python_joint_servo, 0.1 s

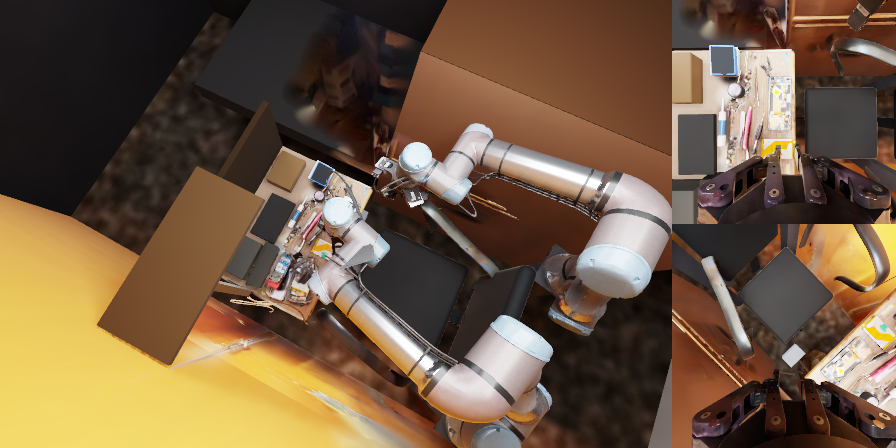R joints 93 -65 88 -113 -90 37, 630 -134 143, 0 0 -100, 55 84 0, 30. L joints -96 -125 -74 -71 89 -106, 698 99 132, 0 0 -100, -98 -19 0, 25. Camera 557 290 1291, 14 -19 -97, -78 -62 0
right.servo_j([1.631, -1.137, 1.542, -1.972, -1.565, 0.649])
right.gripper.move(0.030)
left.servo_j([-1.672, -2.186, -1.287, -1.243, 1.561, -1.846])
left.gripper.move(0.025)

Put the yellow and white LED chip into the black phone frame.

finish()
